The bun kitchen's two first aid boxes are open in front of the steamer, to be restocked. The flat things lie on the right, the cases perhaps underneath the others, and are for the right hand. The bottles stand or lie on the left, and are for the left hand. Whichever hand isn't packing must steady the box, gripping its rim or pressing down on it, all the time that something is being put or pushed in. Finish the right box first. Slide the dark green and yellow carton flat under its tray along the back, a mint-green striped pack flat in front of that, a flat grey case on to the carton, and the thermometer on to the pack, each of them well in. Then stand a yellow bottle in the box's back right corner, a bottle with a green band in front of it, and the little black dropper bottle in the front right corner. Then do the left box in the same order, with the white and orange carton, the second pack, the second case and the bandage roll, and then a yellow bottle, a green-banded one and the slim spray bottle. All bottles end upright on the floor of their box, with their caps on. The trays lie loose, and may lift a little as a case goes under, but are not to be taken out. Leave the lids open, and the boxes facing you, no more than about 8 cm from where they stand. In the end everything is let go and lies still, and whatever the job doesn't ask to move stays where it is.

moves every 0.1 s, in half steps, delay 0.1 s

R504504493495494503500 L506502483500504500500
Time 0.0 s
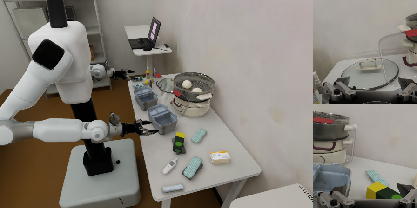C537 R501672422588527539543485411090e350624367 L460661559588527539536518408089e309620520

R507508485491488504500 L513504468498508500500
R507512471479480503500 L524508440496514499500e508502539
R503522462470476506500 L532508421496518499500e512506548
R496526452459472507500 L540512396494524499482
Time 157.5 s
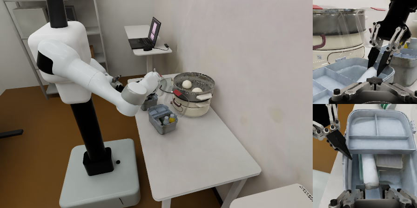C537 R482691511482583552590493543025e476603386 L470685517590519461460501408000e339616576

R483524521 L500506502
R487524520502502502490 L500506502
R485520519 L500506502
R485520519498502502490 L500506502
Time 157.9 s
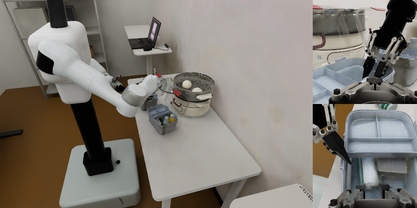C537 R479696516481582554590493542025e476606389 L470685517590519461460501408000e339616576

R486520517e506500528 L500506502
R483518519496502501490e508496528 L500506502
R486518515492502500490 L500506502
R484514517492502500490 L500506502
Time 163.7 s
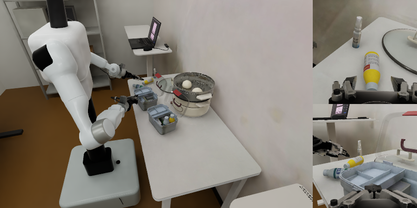C537 R465685521531520593595501468000e441631367 L466693603571552547563483424064e335612576

R504508499 L530538521
R502508500 L539546529
R500506502 L536544531
R500506502 L531540527
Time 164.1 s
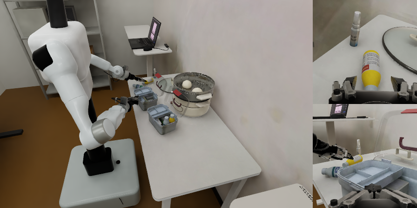C537 R466686521532520593595501468000e441631367 L471699606572552547563482424064e340617575

R498506502 L522530519
R498508502 L515522514
R498508500 L507512506500500500462
R498506500 L502506500500500500462
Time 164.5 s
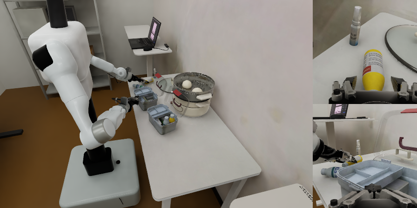C537 R467687521532519593595501467000e441631368 L477705610571552547563482425059e345622573

R497506497 L500504500502500500473
R497506497 L500502500502500500488
R497506497 L500502500500500500488
R496506499 L500502500500500500488
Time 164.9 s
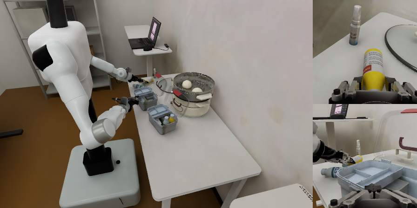C537 R467687521532519593595501467000e441631368 L477705610571551548563482424040e346623573

R498506500
R498506498
R498506498
R498504500
R498504500
R498504500
R498504500
R498504500
R498504498
R498504498
R498504500
R498504500 L500496500504508501490
R498506500 L500490500508514502490
R498506500 L500480500516524502490
R498506498 L504470499520534500490
R498506498 L504464499526542502490
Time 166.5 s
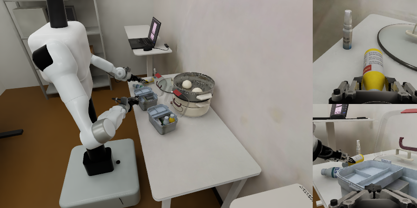C537 R467687522532519593595501467000e441632368 L477703609577548541552489415040e345618577

R498506498 L504460499531548501490
R498506498 L503460495531550501490
R498506498 L502464492531548501490
R498506498 L502462484531548501490
